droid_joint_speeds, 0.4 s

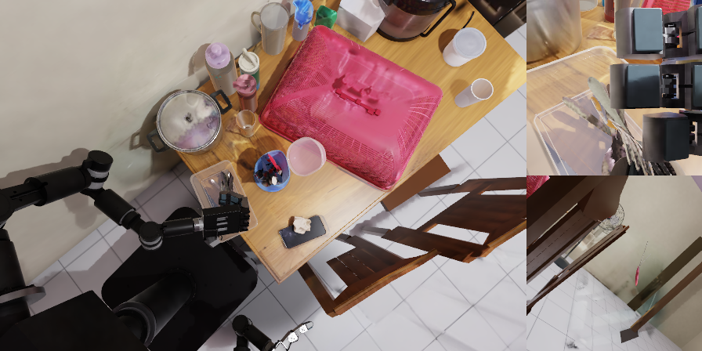R joints 96 -74 -122 -49 87 -127 -9, 342 -470 185, 93 -1 -35, 2 100 1, 114, tips -112 -40 144, -162 -174 130, -136 -195 131, -109 -214 123. L joints -113 -72 -22 92 -145 49 -24, 430 57 94, 22 62 -76, 98 -17 14, 0, tips -112 75 122, -88 83 99, -54 88 105, -34 107 98. Camera 507 -60 1286, 8 8 -99, 69 -72 0

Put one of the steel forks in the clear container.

[0.00, 0.00, 0.00, 0.00, 0.00, 0.00, 0.00, 0.00, 0.000, 0.000, 0.000, 0.000, 0.000, 0.000, 0.000, 0.000, 0.000, 0.000, 0.000, 0.000, 0.00, 0.02, -0.01, -0.14, 0.06, -0.26, -0.10, 1.00, 0.000, 0.000, 0.000, 0.001, -0.001, -0.002, 0.000, 0.000, 0.000, 0.000, 0.000, 0.000]
